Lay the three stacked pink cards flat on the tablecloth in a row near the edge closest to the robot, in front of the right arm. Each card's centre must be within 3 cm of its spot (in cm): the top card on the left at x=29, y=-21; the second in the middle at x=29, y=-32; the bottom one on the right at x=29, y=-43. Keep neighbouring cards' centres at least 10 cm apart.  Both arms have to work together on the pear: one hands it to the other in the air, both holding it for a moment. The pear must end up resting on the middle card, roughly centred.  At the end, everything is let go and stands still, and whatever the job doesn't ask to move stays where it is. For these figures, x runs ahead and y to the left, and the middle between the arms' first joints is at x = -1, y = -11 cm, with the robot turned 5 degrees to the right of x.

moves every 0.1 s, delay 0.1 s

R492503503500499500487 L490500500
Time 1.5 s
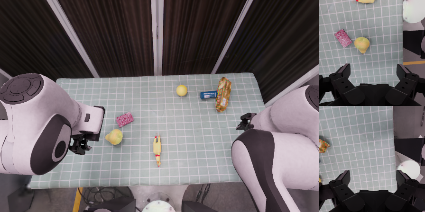C566 R567649281500600501492501400085e558565162 L441649287499600501491501400085e433566168

R484507506500498500487 L479500500
R462515515500495500490 L453500500
R443524523500494500500 L429500499
R428532529499493500500 L413500499
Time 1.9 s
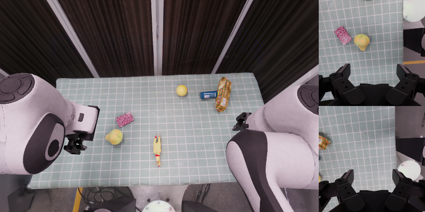C566 R563650282500600502496502400072e558564164 L434649287499600501492501400085e433566168

R421537531498492500500 L407500498
R420538533498492501500 L406500500
R421536535498492501500 L407501502
R421535536498493501500 L412503504
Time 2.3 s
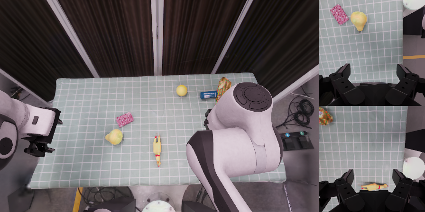C566 R540659290501600503506503400072e558560175 L407649285500600502493502400085e434566169

R421535537497493502500 L417504506
R419536537497493502500 L436505506498502502500
R418537538497493502500 L452504507498502502500
R418537538497493501500 L471504506498502502500
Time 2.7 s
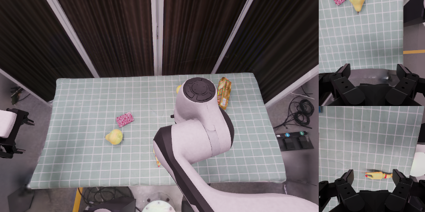C566 R518667298501600503515502401072e555558193 L385648285501600503493503400085e432563175

R419538539498492500500 L484503506498502502500
R420538540498492500500 L490503504
R419539540498492500500 L493503503
R419539540499492500500 L494503502
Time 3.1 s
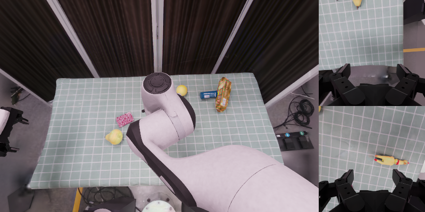C566 R495676307500600501525501403072e550560214 L381649286501600501492501400085e431562179

R418540540499492500500 L494502502
R418540540499493500500 L495502502
R417540540499493500500 L496502501
R423542538499493500500 L497501501
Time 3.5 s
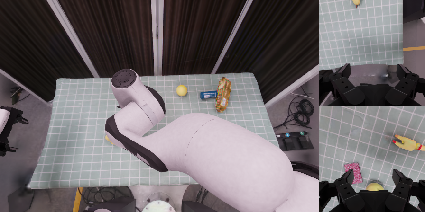C566 R475684314500600501533501406072e543567232 L380649286500600501491501400085e431561179

R429544536498493499500
R450554529498493498500
R468563523498494497500
R485560516499495497500
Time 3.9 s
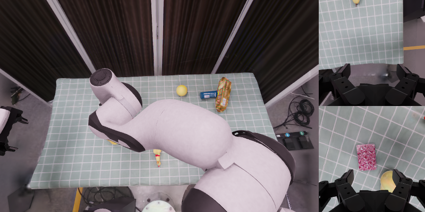C566 R452697323498600501542502409072e532583248 L379649287499600500491500400085e431561180

R494553512500496498500
R496538511501497499500
R496526510
R496514508
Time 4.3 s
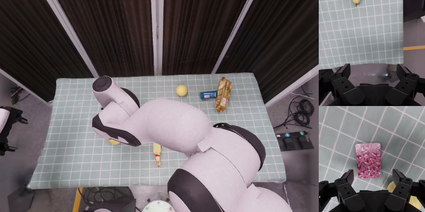C566 R450712324500600498545499410072e528592255 L379649287499600501491500400085e431561180

R496508507
R497505506
R498504506
R499505506
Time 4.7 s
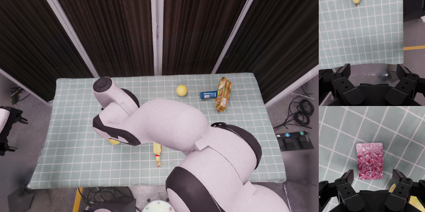C566 R450713325500600498545499411072e527594255 L379649287499600501491500400085e431561180

R499505506
R499506504
R498505503
R499503502
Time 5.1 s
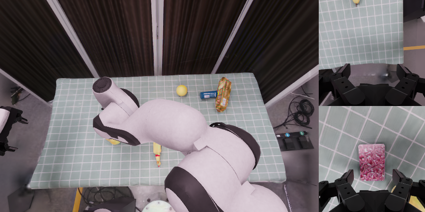C566 R450714326500600500546500411072e526594256 L379649287499600501491500400085e431561180

hold
hold
hold
hold
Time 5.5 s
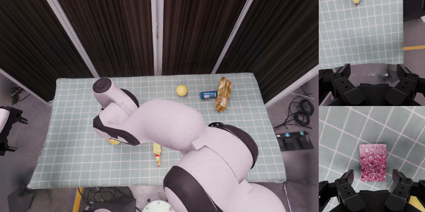C566 R449715326500600500546500411072e526595256 L379649287499600501491500400085e431561180

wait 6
R505505500
R509510502
R509516502
R508521501
R504518500
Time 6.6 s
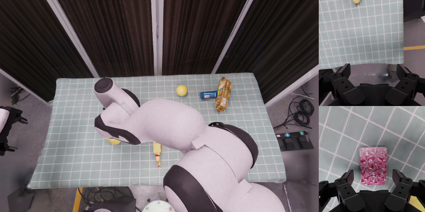C566 R451717327501600500546500411072e526596256 L379649287499600501491501400085e431561180

R502513499
R501508499
R500504500
R500503500
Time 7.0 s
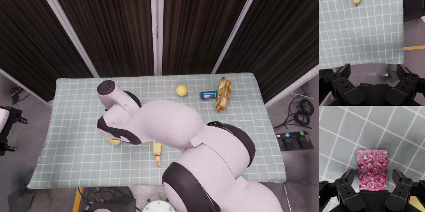C566 R452721327501600500546499411072e526597257 L379649287499600501491501400085e431561180

R500503500
R500503500
R501503500
R501503500
R501502500
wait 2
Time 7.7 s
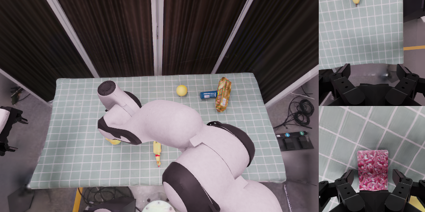C566 R451721327500600500546500411072e526598258 L379649287499600501491501400085e431561180

hold
hold
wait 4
R499500499500500500480
R499500499500500500480
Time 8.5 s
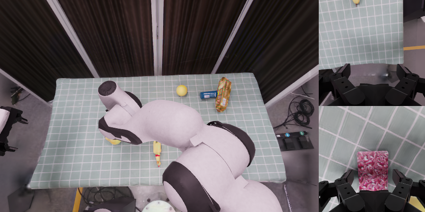C566 R452722327500600500546500411071e526598258 L379649287499600501491501400085e431561180

R499500499500500500482
R499500499500500500492
hold
hold
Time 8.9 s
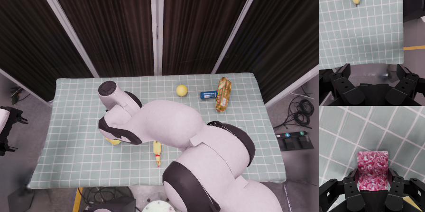C566 R452722327500600500546500411053e526598258 L379649287499600501491501400085e431561180

R499498499
R499495499
R500494500500500500486
R500492500500500500486
R501484500500501500486
R501477500
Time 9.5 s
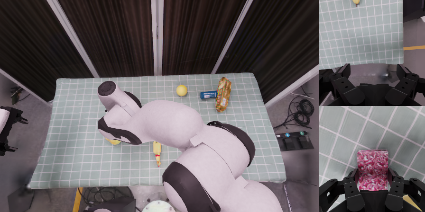C566 R451721327500600500546501411052e526597257 L379649287499600501491501400085e431561180

R502457500499503500490
R504440498498505499490
R514432489498508499490
R522431481497510499490
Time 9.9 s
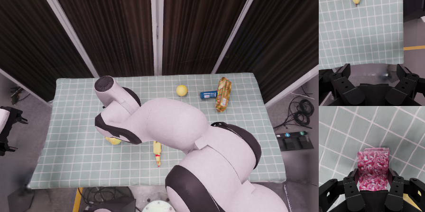C566 R450711329499600502545503411052e528593255 L379649287499600501491501400085e431561180

R542450463497512499490
R559469449497512498490
R574486437497513498490
R579494433498513499490
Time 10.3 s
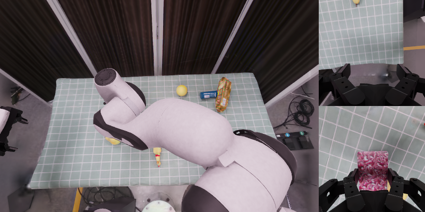C566 R457697325499600502539502408052e533581248 L379649287499600501491501400085e431561180

R581496431498513500490
R581494431499513501490
R580492432500513501490
R580490434501512501490
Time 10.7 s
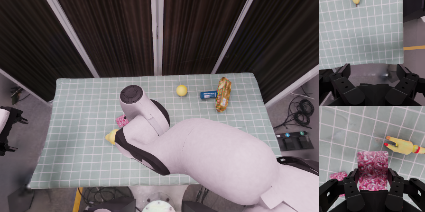C566 R482698305501600499527499404052e543568232 L379649287499600501491501400085e431561180

R579490435501511501490
R578489436502511501490
R572496442502510501490
R566503448503510501490
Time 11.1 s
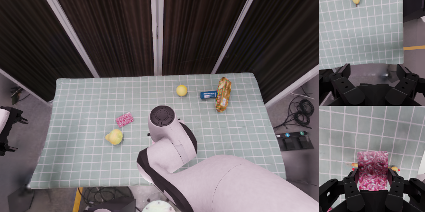C566 R505698287501600498516498401052e550560213 L379649287499600501491501400085e431561180

R547526463503510502490
R531546476502510502490
R515554487500509502490
R505557496499509502490
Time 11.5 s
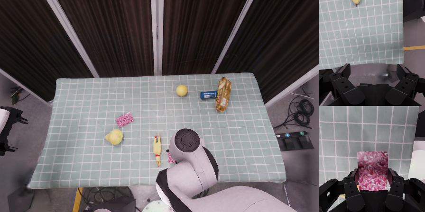C566 R519703276502600501509501400052e552558203 L379649287499600501491501400085e431561180

R497549502498507502490
R495540505498505502490
R495530507498504501490
R496522509499504501490
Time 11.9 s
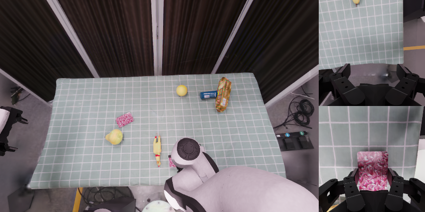C566 R521718273501600501504501400051e551561219 L379649287499600501491501400085e431561180

R496513510499504501487
R495508509499503501487
R496504508500503500487
R496503508
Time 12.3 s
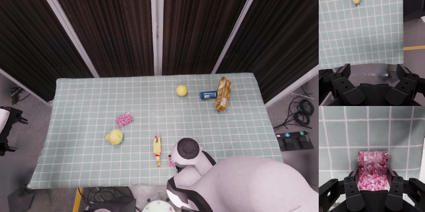C566 R521721273500600500503500400051e551563225 L379649287499600501491501400085e431561180

R497503507
R497503507
R497503506
R498503505
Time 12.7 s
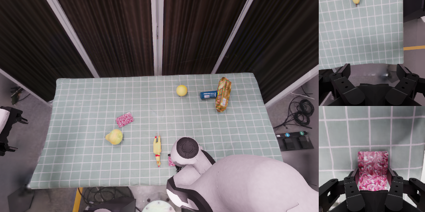C566 R520722274500600500502500400051e550563226 L379649287499600501491501400085e431561180

R499502502
hold
hold
hold
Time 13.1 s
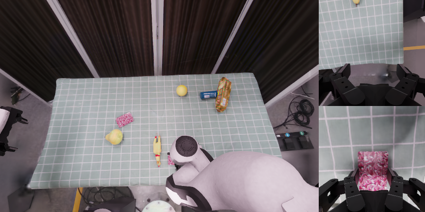C566 R520722275500600500501500400051e550564227 L379649287499600501491501400085e431561180

hold
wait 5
R500499500500499500521
R500498500500499500521
R501494500500499500521
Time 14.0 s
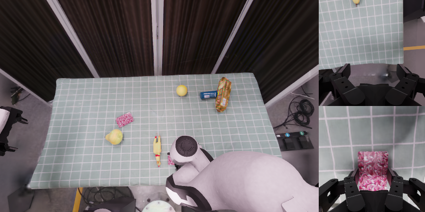C566 R520722275500600500501500400055e550564227 L379649287499600501491501400085e431561180

R501489500500499500513
R501468499500498500500
R502448498499496500500
R500431501500493499500
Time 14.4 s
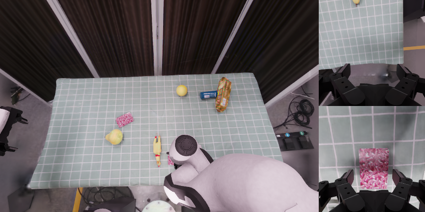C566 R519719276499600500501500400072e550563223 L379649287499600501491501400085e431561180

R498420504501491499500
R481433516501489499500
R464450526500489500500
R445474536498489500500
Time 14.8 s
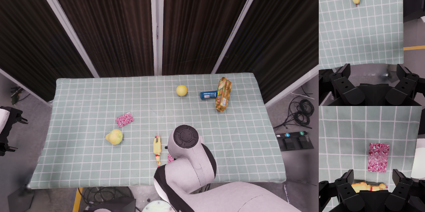C566 R516700280500600502509502400072e552558205 L379649287499600501491501400085e431561180

R433492544496489500500
R427505550495490500500
R424512554494491501500
R423514556494491501500
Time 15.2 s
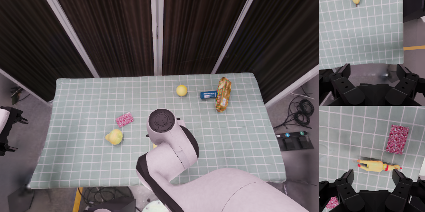C566 R498692292501600505521505402072e549560211 L379649287499600501491501400085e431561180

R422514558494491500500
R422512559494492500500
R421510560495492500500
R424511559495492499500
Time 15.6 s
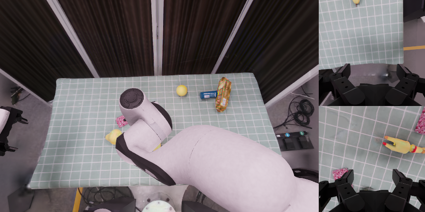C566 R476693308499600503531503405072e543567232 L379649287499600501491501400085e431561180

R428513559496492499500
R442530549496492499500
R456545539497492499500
R474559526497492499500
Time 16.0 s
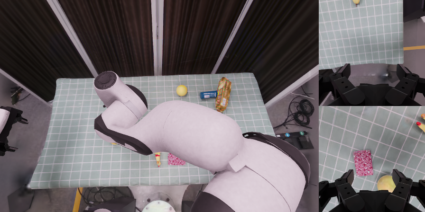C566 R456696322499600503538503408072e535580247 L379649287499600501491501400085e431561180

R487565516497492499500
R494554511497494500500
R495540510499495501500
R495526509499496501500
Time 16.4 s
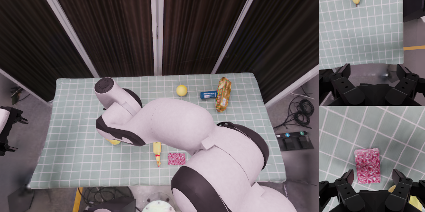C566 R453712325501600500543500410072e530591255 L379649287499600501491501400085e431561180

R495516509
R495511508
R496510507
R496508507
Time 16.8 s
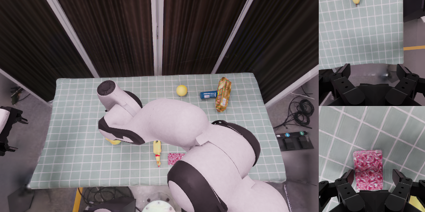C566 R453719325501600499545499411072e528596258 L379649287499600501491501400085e431561180

R497507506
R497505506
R497504506
R497504506
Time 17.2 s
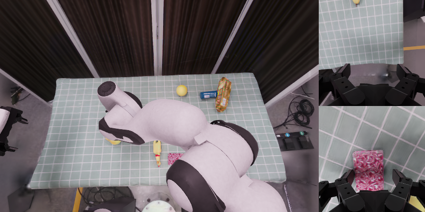C566 R452721325501600499545499411072e528597258 L379649287499600501491501400085e431561180

R497504506
R497504506
R498503506
R498503505
R499502504
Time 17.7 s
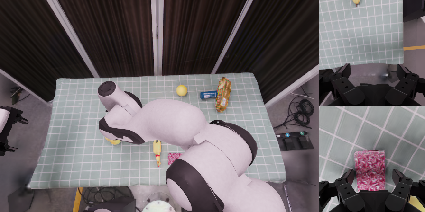C566 R452722326501600499546499411072e527598259 L379649287499600501491501400085e431561180

R499501502
hold
hold
R500499498
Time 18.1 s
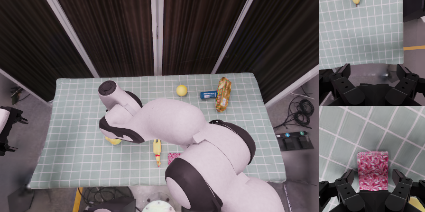C566 R452722327500600500547499411072e527599259 L379649287499600501491501400085e431561180

R500499498
R500499498
R500499498
R500499498
R500499498
R500499498
R500499499500501500480
R500500499500501500480
R500500499500501500483
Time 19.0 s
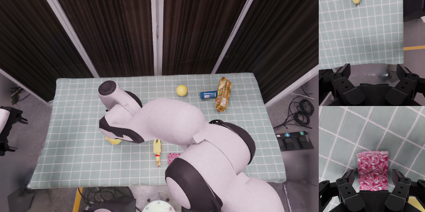C566 R452722327500600499546499411065e527599259 L379649287499600501491501400085e431561180

R501500500500501500492
hold
hold
R501498500
